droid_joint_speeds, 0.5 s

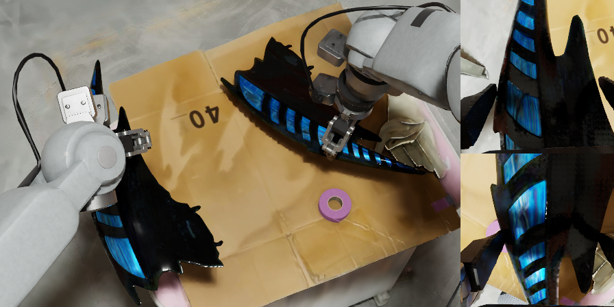R joints 48 72 -147 67 122 -31 -29, 563 -321 119, 0 1 -100, 53 -85 0, 86. L joints -24 -62 69 -81 -131 31 -48, 659 60 214, 45 -12 -88, -19 -98 4, 91. Camera 104 86 1271, 40 -17 -90, -39 -92 0

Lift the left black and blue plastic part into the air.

[0.00, 0.06, 0.02, 0.01, -0.38, 0.20, -0.18, 0.25, -0.19, 0.23, 0.14, -0.12, -0.05, 0.06, 0.12, 0.20]
